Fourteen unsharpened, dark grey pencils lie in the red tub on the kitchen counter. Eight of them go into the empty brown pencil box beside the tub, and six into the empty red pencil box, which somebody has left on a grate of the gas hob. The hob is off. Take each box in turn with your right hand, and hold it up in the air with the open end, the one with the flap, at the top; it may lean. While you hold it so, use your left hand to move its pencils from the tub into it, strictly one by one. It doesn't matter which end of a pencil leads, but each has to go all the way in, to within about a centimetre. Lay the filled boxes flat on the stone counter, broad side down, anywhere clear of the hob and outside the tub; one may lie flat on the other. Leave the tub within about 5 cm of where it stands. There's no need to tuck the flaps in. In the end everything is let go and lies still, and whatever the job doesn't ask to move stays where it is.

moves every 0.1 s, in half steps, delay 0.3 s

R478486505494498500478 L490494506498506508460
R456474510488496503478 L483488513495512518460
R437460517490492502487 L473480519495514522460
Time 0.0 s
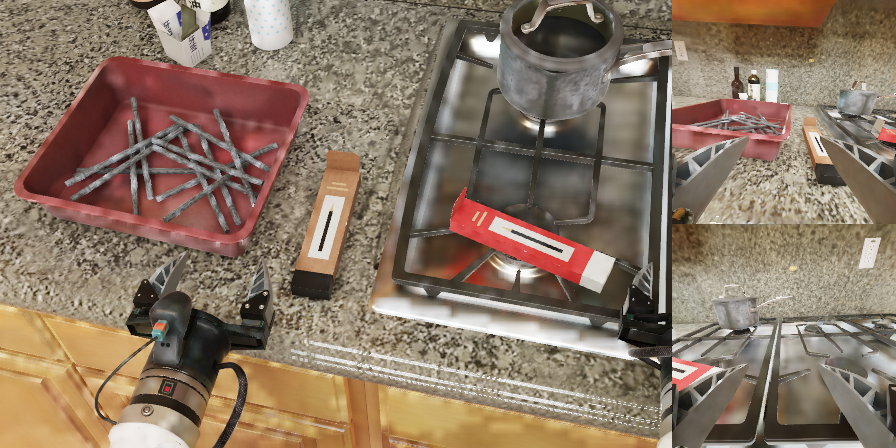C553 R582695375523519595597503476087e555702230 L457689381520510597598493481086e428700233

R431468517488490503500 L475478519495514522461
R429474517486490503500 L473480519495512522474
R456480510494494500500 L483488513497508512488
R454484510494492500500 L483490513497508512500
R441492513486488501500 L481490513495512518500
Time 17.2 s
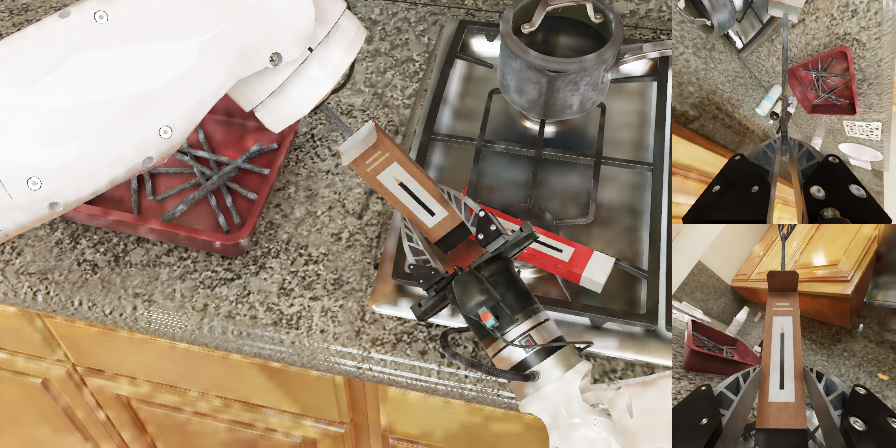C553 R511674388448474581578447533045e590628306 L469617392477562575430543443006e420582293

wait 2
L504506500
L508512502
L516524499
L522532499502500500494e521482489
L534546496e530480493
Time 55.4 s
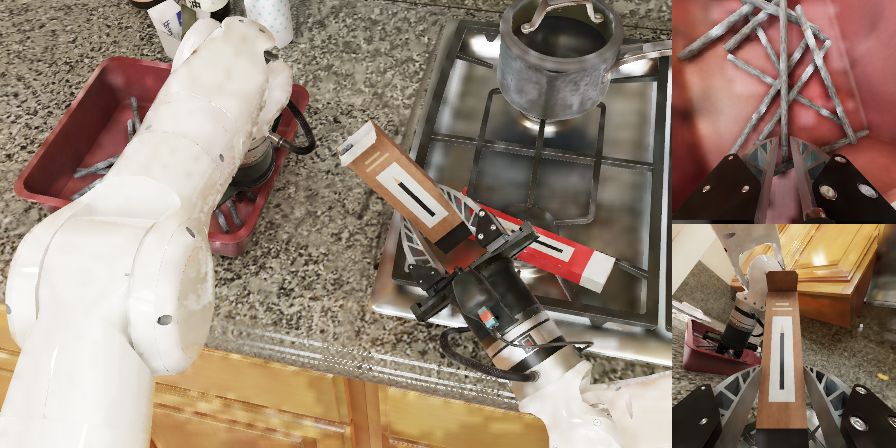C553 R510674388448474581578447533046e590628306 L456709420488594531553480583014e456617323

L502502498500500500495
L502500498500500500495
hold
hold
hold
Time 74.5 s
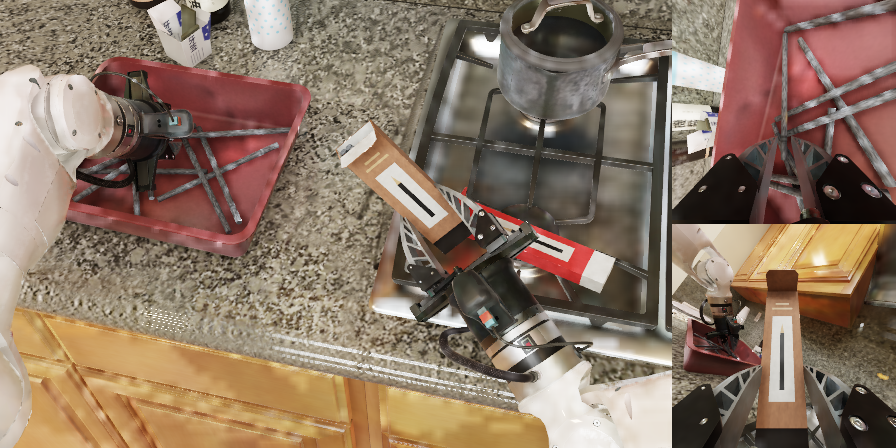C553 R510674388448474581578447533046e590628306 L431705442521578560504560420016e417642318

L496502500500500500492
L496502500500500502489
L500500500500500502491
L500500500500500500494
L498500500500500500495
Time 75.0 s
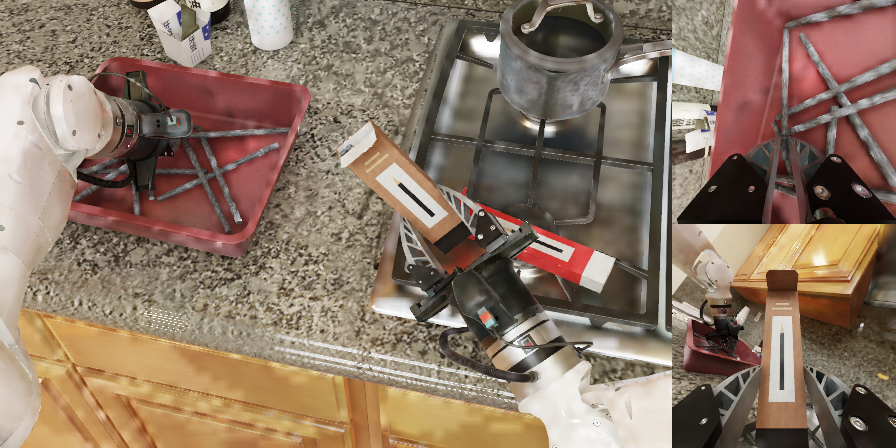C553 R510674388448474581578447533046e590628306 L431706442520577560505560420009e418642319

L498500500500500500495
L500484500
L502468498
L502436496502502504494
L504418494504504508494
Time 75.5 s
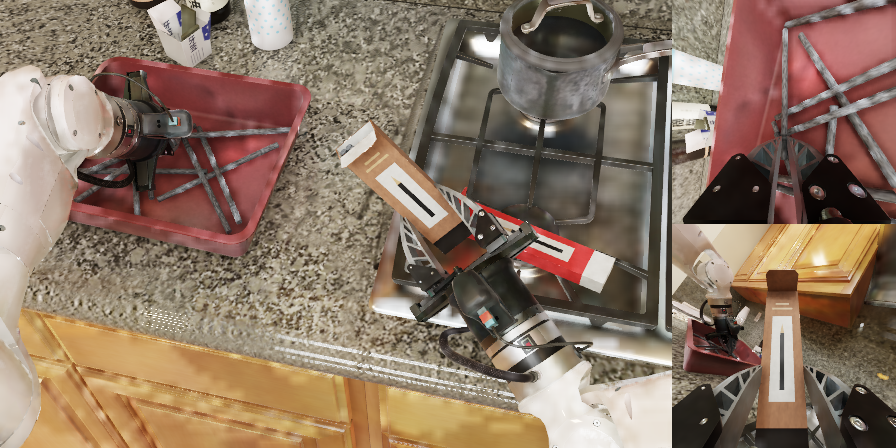C553 R510674388448474581578447533046e590628306 L431706442520578560504560420006e418642318

L513396489509510516494
L519388483509514522494
L527382477509516524494
L529384473509516526494
L530388464511514525494
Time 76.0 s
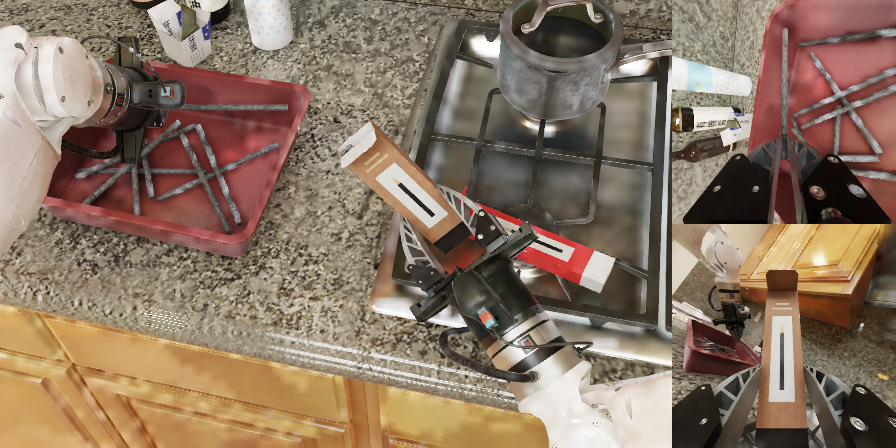C553 R510674388448474581578447533046e590628306 L431688440516577562496563422006e412635316

L536390458511514525494
L542396452509516526494
L546398450511516525494e487472485
L545402444511514525494e489474485
L553404439511516523494
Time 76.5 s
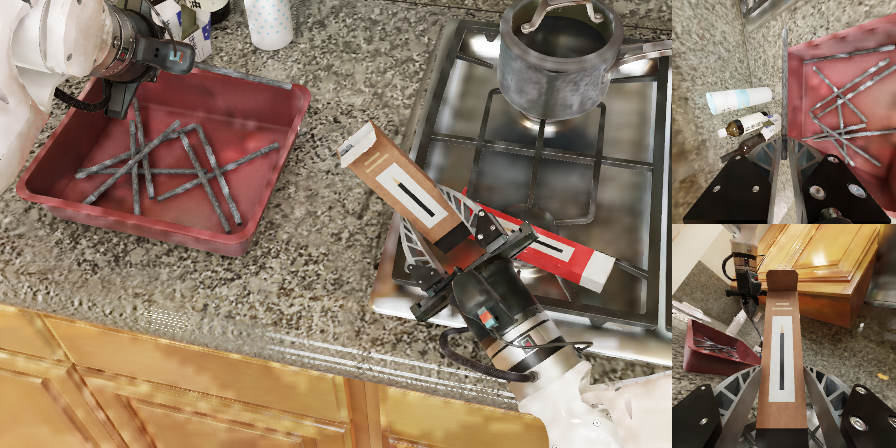C553 R510674388448474581578447533046e590628306 L438660432507574566473565430006e406623311

L555404437511516525494
L551412435511514525494
L559420431509514526494
L563424429509516526494
L565430427511516525494e511440477
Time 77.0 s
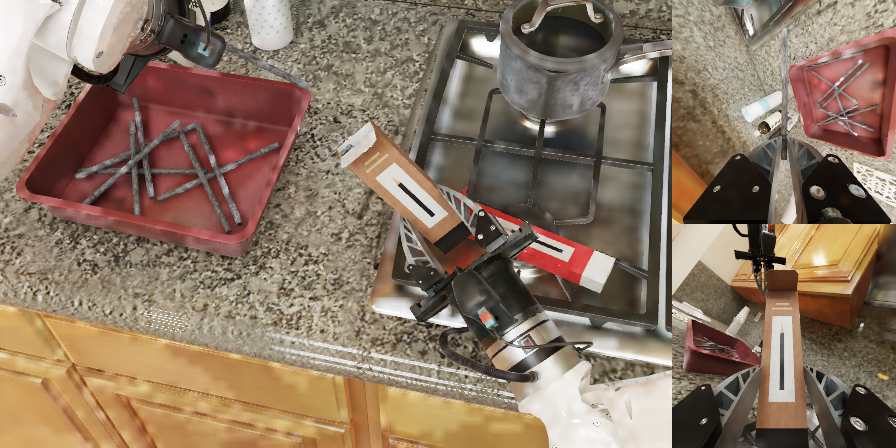C553 R510674388448474581578447533046e590628306 L449636417499569572450562440006e404615307

L563436427511514525494e513434473
L551456443507510520494
L534478464505506512494
L519492477502504508494
L517492479502504506494e505466478
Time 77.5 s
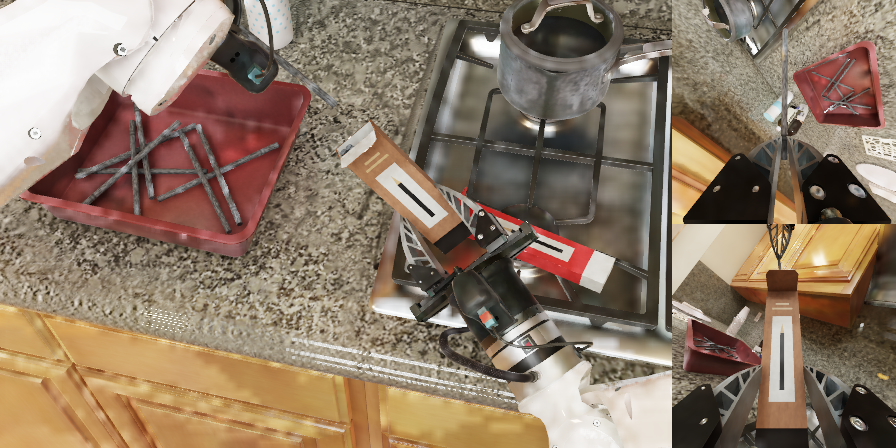C553 R510674388448474581578447533046e590628306 L465619400495562578431554452006e406602302

L515492483e507460474
L508488490502500504494
L510496492502500504494
L511500489
L511502489500502504494e507470480
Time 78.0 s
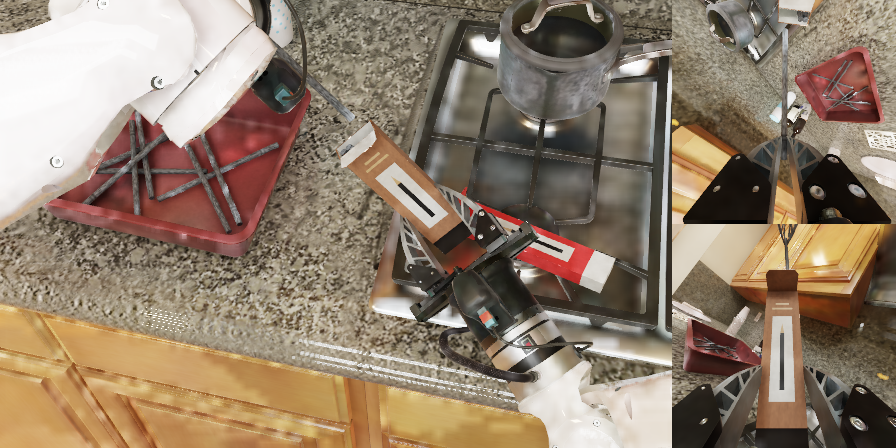C553 R510674388448474581578447533046e590628306 L470616394494560580426551456006e408595299

L511500489e509464474
L502496494
hold
hold
hold
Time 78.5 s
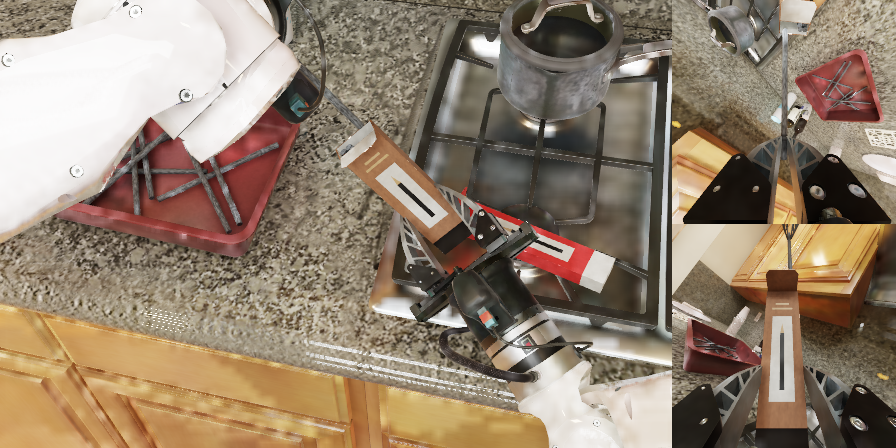C553 R510674388448474581578447533046e590628306 L473616392493560580425550457006e410591296

hold
L500506500
L500514498502498498494
L506524498
L514532497e508486492
L528546497e518482495
L534554496
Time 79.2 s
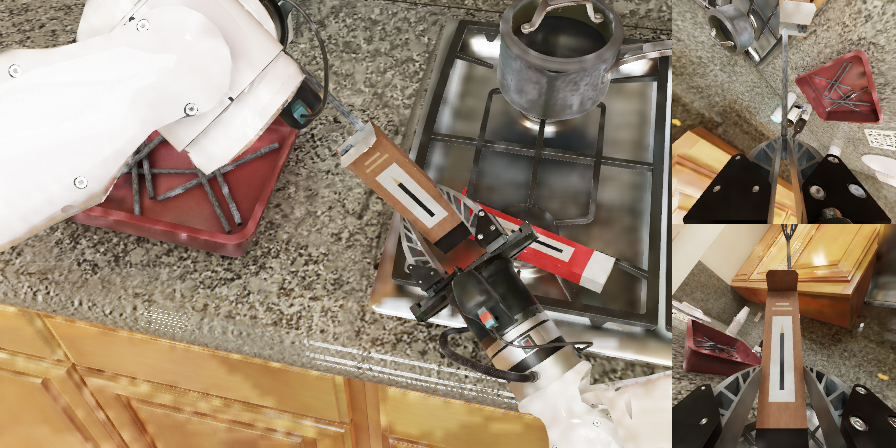C553 R510674388448474581578447533046e590628306 L473618392493559581426551457006e410590295

L526542497
L526542497
L536548496
L540558494e531494515
L534552496e529492513
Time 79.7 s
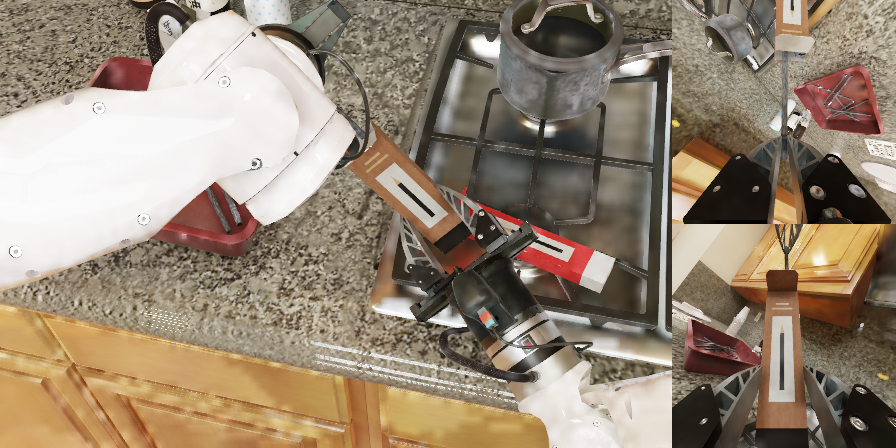C553 R510674388448474581578447533046e590628306 L479628391493559581426551456006e414589297

L528546497
L526542497
L522536497
L516524499
L514520497
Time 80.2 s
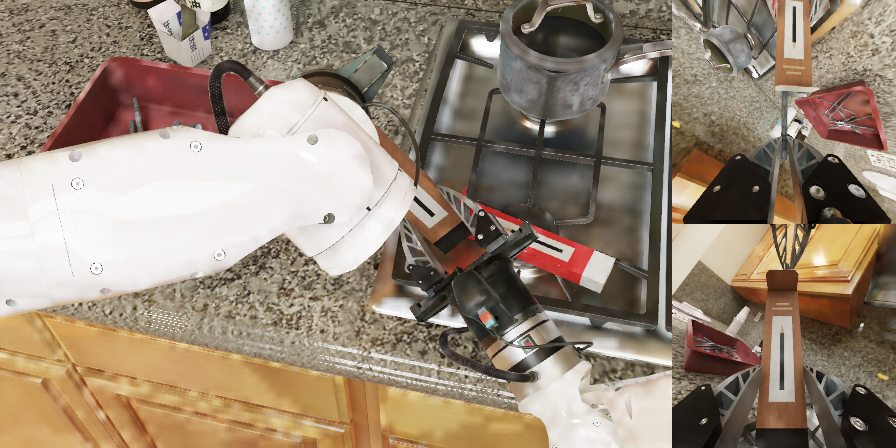C553 R510674388448474581578447533046e590628306 L488640390493559581426551456006e420588300

L512516499
L510516500
L510514500
L510514500
L510514500
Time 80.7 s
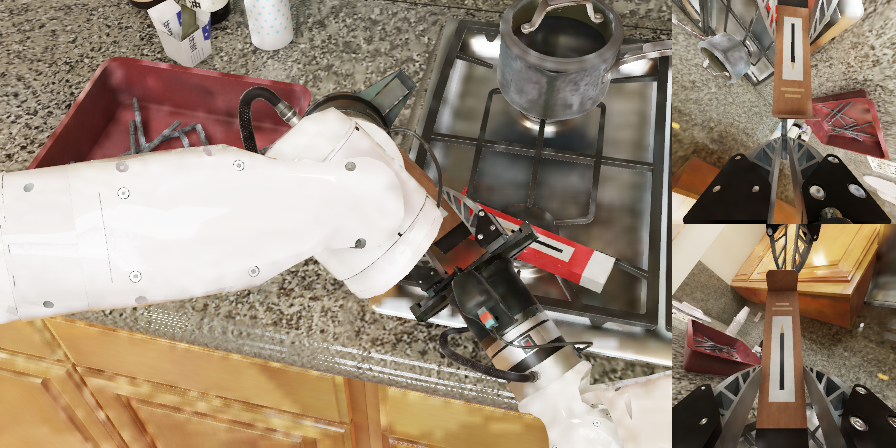C553 R510674388448474581578447533046e590628306 L491645390493559580426551456006e423589303

L508512500
L506508500
L502504500
hold
hold
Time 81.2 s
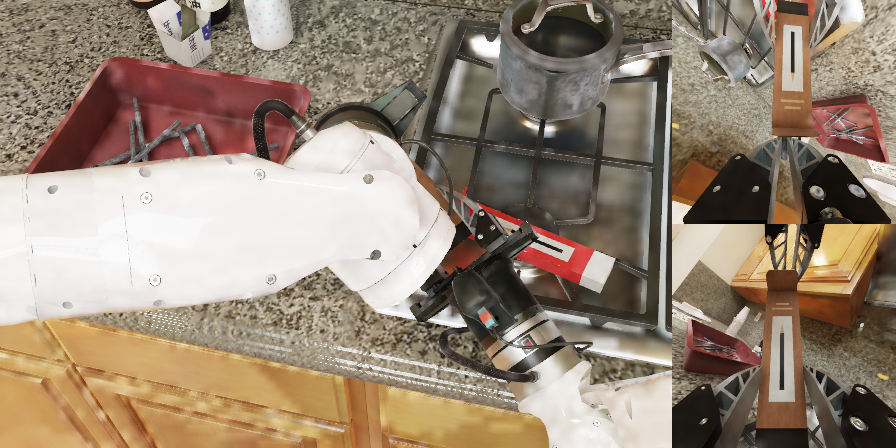C553 R510674388448474581578447533046e590628306 L493648390493559580426551456006e425589305

L502500500500502502514
L502500500500502502511
L500502500500500500509
hold
hold
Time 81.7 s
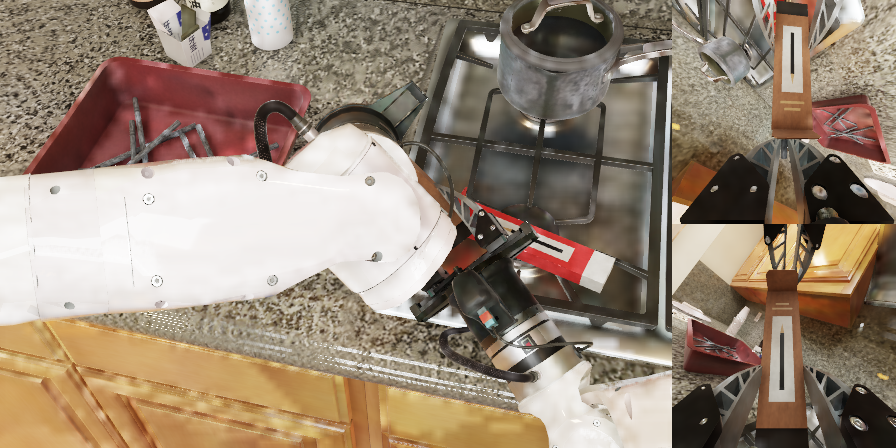C553 R510674388448474581578447533046e590628306 L493648390493559580425550457012e425590305

hold
L490486492500496496500
L479472485502490492500
L465464484501480484500
L461470482501474478500
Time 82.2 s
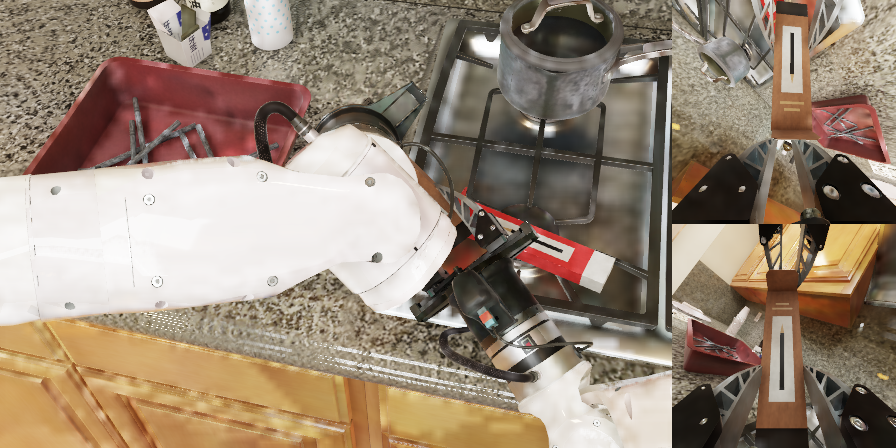C553 R510674388448474581578447533046e590628306 L493648389493559580426551456016e425589304

L455480488503472474500
L453490490503472474500
L450502496501470474500
L452508502499470472500
L454520508499472470500
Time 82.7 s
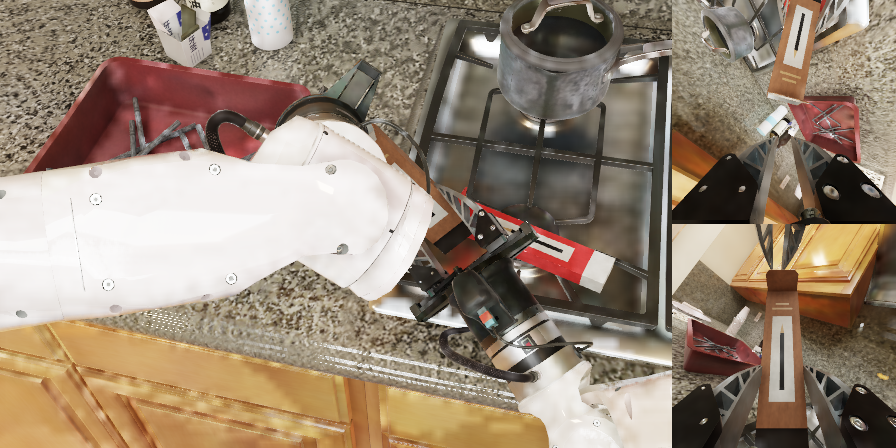C553 R510674388448474581578447533046e590628306 L484642386487559580445563445016e420588301

L453520516503468470500e554398409
L437518525507460470500e556410419
L418522534506452464500e539440442
L418524540506448462500e527468469
L426528540504452464500e514490493
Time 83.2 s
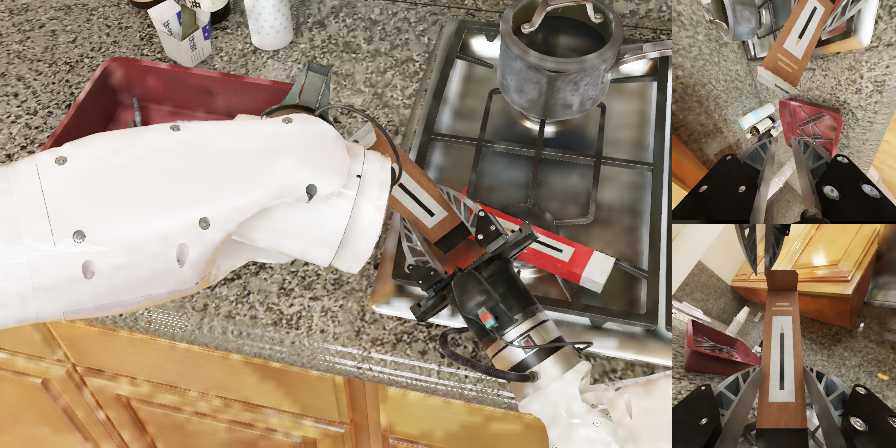C553 R510674388448474581578447533046e590628306 L478647386486565575469569434016e419584295

L444532535500460468500
L463534530499468472500
L475538525497468472500e505516526
L477536525497468474500e511512523
L477534527497470476500
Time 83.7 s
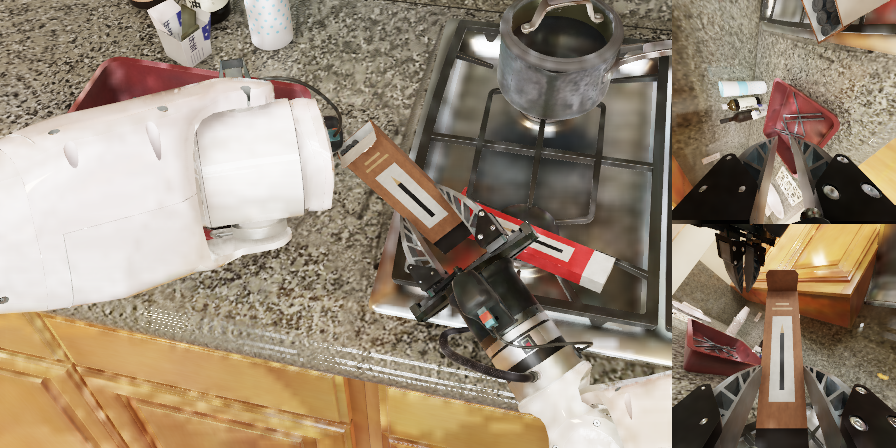C553 R510674388448474581578447533046e590628306 L464655393480569569513572432016e423579292

L479536527497470476500
L483536527497468474500e523506521
L485534525497468474500e535500516
L481528527499468480500
L481530525499466480500
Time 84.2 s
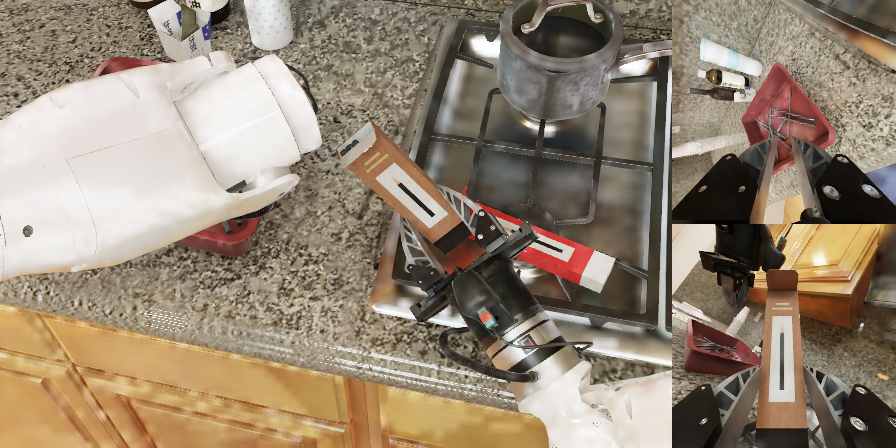C553 R510674388448474581578447533046e590628306 L459666399479577561547562438016e425584299

L487532523497466478500
L487530523497466478500e539506520
L489528523499466480500e543506518
L487526523499464482500
L487528521499464482500
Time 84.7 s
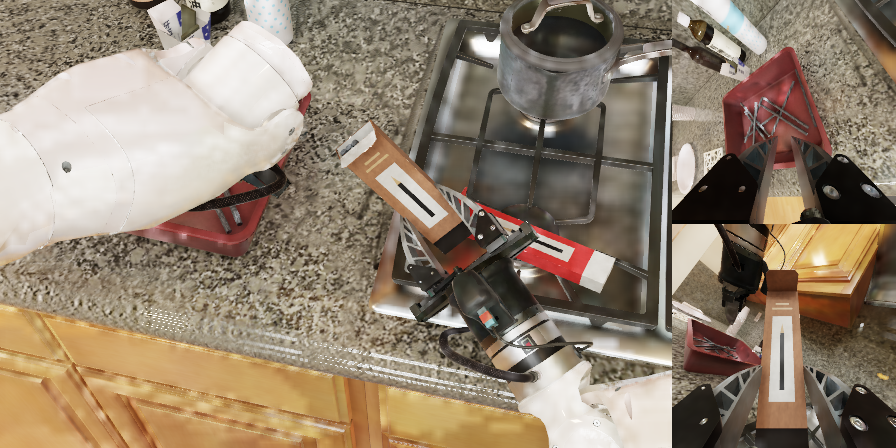C553 R510674388448474581578447533046e590628306 L456675403479583552575548454016e431586304

L491528520499466482500
L491528518501464482500
L491528520501464482500
L493528518499466482500
L493528518501464482500
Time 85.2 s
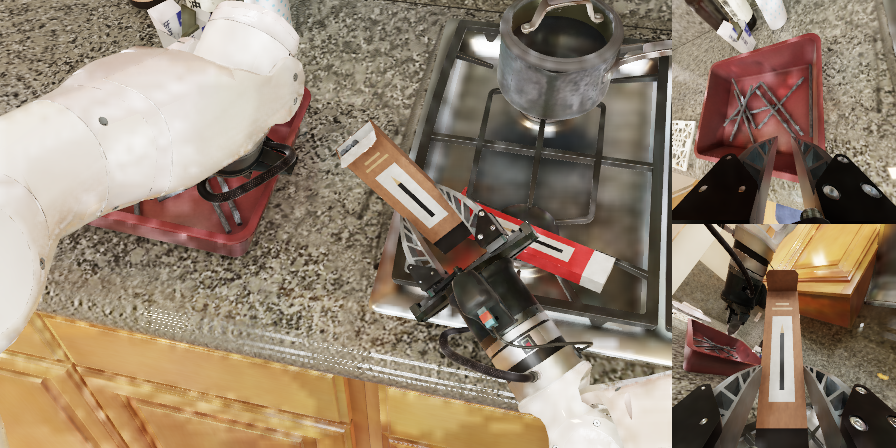C553 R510674388448474581578447533046e590628306 L454683407478587543592533480016e438590309

L493530518501464482500e473554529
L495532516501466482500e448576535
L503534514501464476500
L511532513501466476500
L504520510501480484500
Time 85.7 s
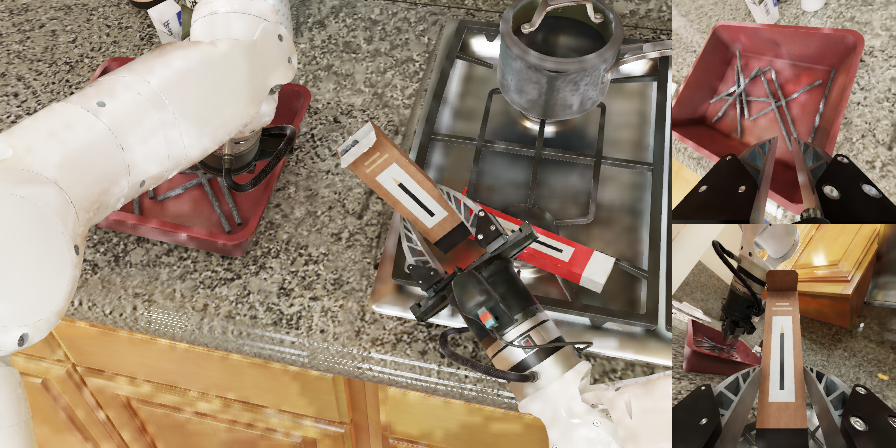C553 R510674388448474581578447533046e590628306 L452690411478591537598519511016e439600316

L500518508501486488500
L500516508502486490500
L498520506500486492500e484542509
L498516506502488492500e484540507
L504512504502492492500
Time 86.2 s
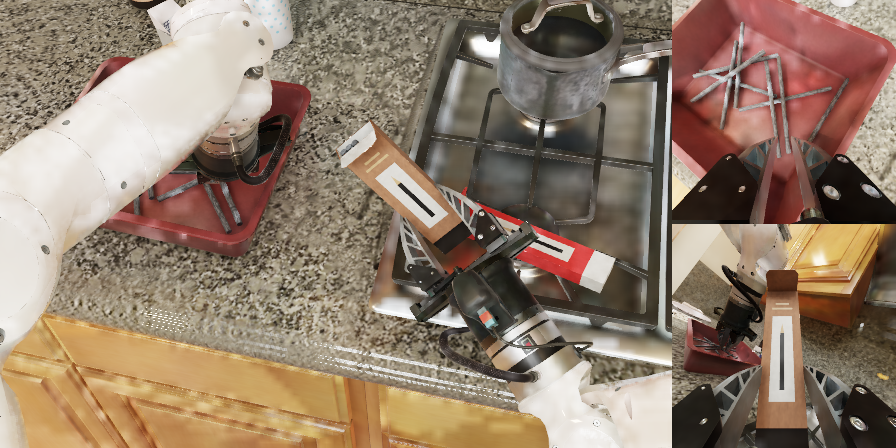C553 R510674388448474581578447533046e590628306 L452697413484593534595505531016e432612320

L500508502500494496500
L500510502
L500514504500496496500e490534504
L500512504e486540505
L502508500500496494500
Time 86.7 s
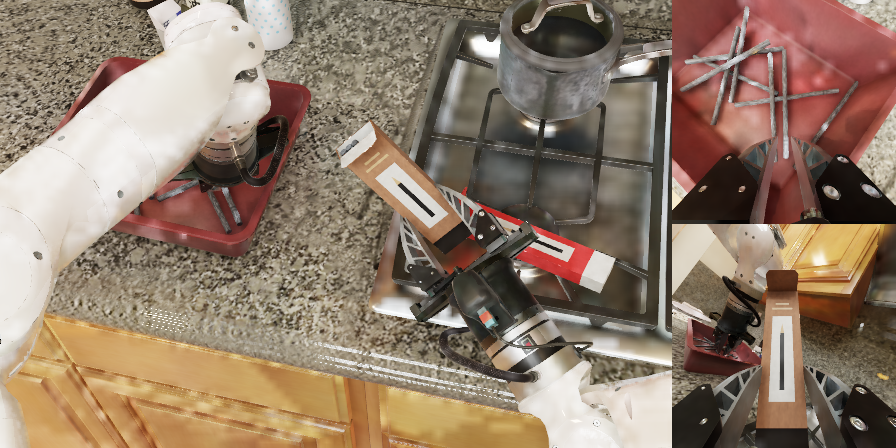C553 R510674388448474581578447533046e590628306 L452701414485593533592502538016e430619321

hold
hold
hold
hold
hold
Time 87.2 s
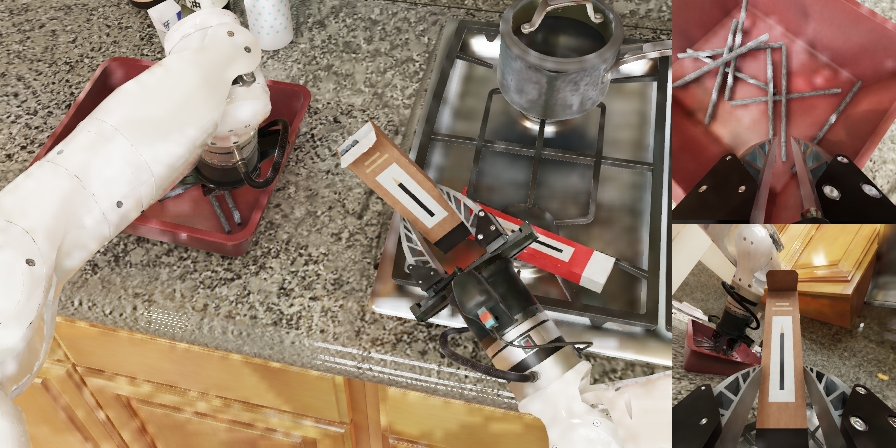C553 R510674388448474581578447533046e590628306 L452702415486594533592500540016e428624322

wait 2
L500512498504500494500
L502522496506502490500
L502520494504502494500
L508518498e486530499
L504518504500502498500e492536500
L504522500
L500516504502500498500
L500512504
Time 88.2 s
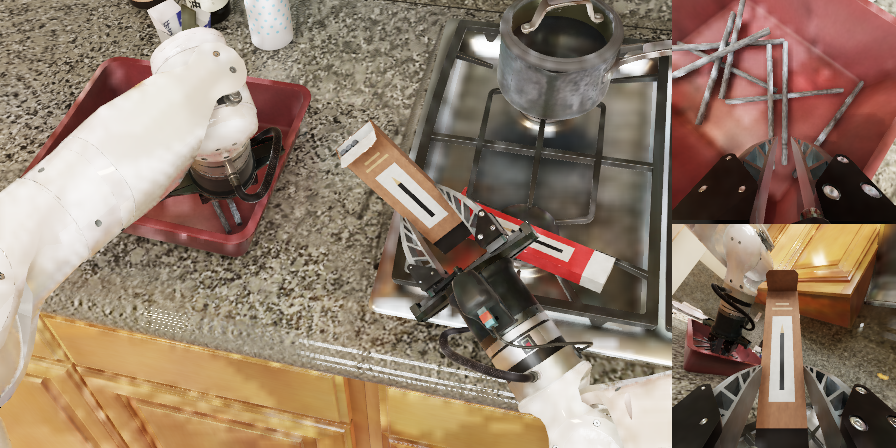C553 R510674388448474581578447533046e590628306 L452706415490593536592495539016e423627321

L500514502
L500514504
L498514506e502522502
L500508504500502500492e502518502
L506504500498500498492
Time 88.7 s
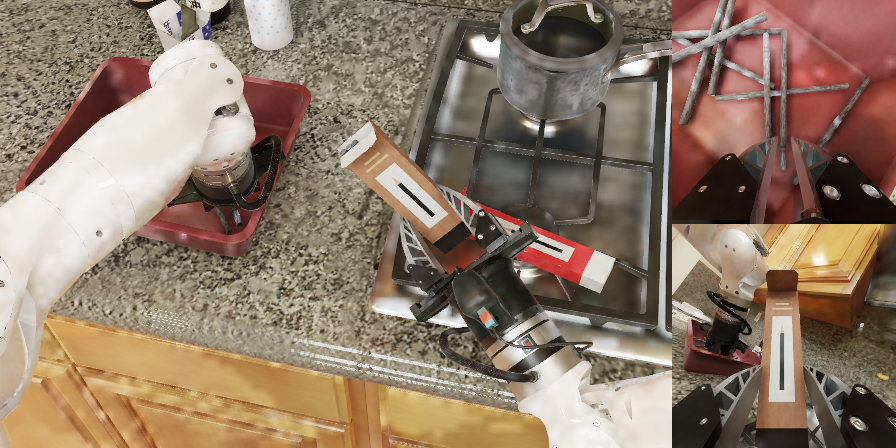C553 R510674388448474581578447533046e590628306 L452709415492593536592493539016e422630321

L504502498500500498489
L502500500500502500492
L502502500500502500494
L502502500500500500495
L502500500500500500495
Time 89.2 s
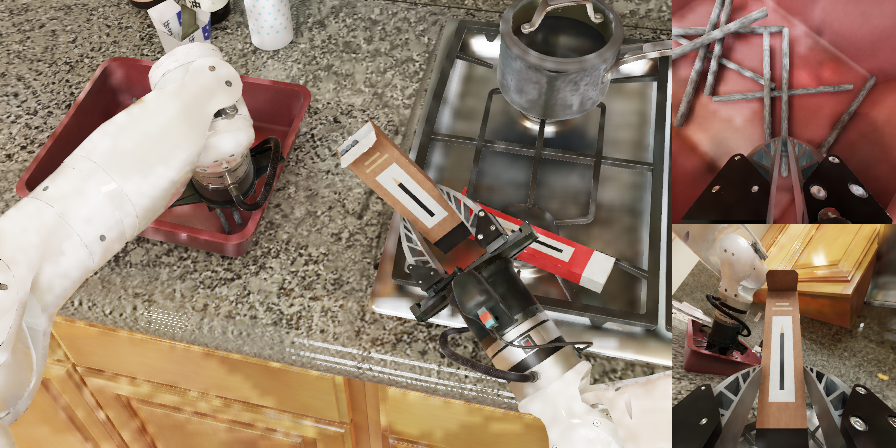C553 R510674388448474581578447533046e590628306 L452711416492593536592493540006e423633321

hold
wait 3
L500486500
L500470500
L502446502506506506494
L502434502508512510494
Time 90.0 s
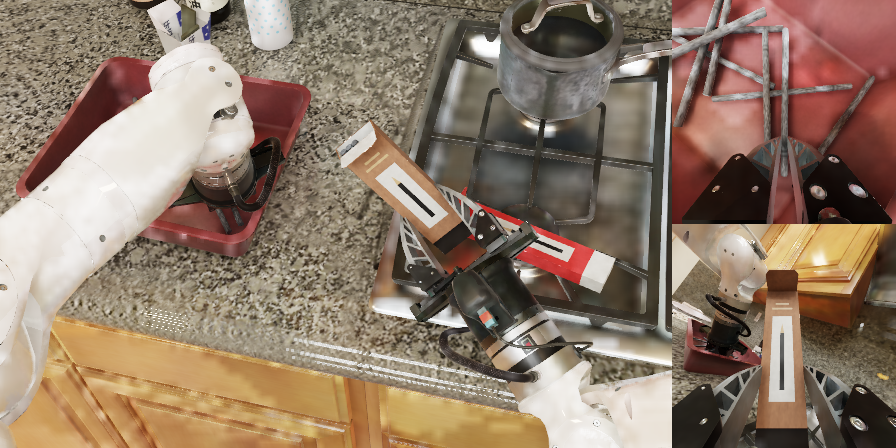C553 R510674388448474581578447533046e590628306 L452711416492593536592493539006e423633321

L502436500509520518494
L498444498507526524494
L500450496507528526494
L498452496507528528494
L500452496507528528494
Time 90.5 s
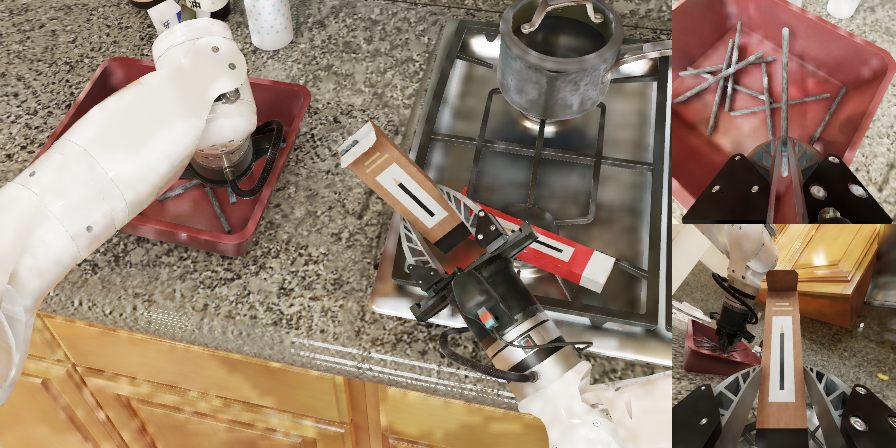C553 R510674388448474581578447533046e590628306 L452699416489591540595498531006e421627320

L500452496509528528494
L498452496509526530494
L502454492507526530494
L506452494505526530494
L504452494505526530494
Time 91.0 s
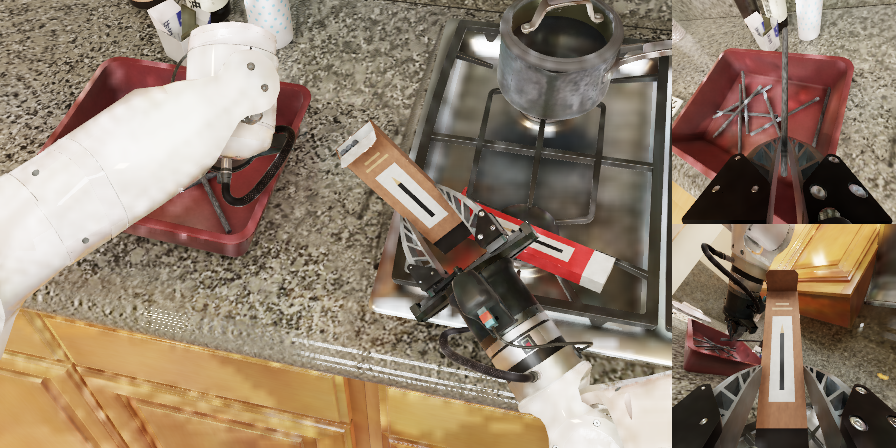C553 R510674388448474581578447533046e590628306 L452686415478583551597523505006e419621318

L504450494504526532494e507452488
L506452492502526532494e509444486
L504448492502524532494
L504452490499524530494
L508452492499526530494
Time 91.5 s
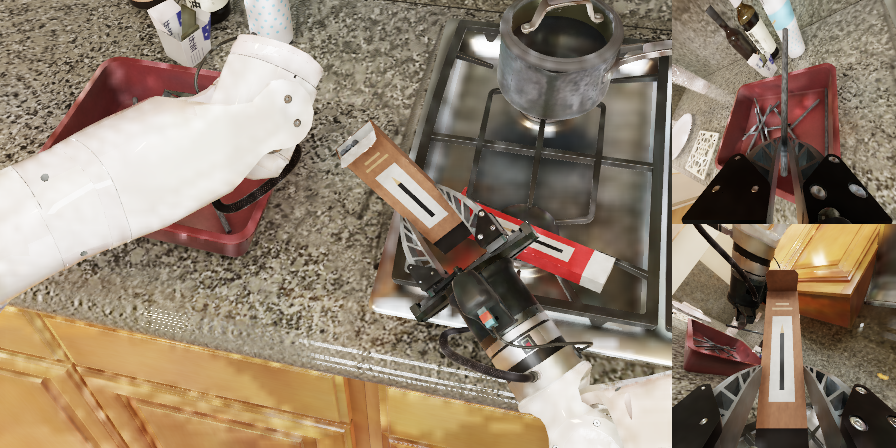C553 R510674388448474581578447533046e590628306 L453674413470574561586548485006e419613316

L508452492497526530494e519438477
L510454490495524530494e542402462
L502446490498524534494
L496448490498524534494
L497452488496524532494
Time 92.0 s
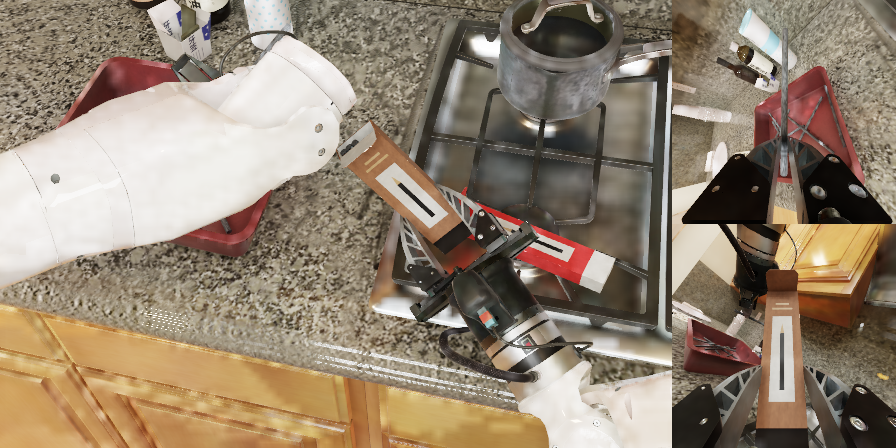C553 R510674388448474581578447533046e590628306 L456663411466566567565568466006e423601312

L501452486495524530494
L503454486493524530494e544444450
L505456486491524530494e538454452
L505452486493524530494
L507456486493524528494
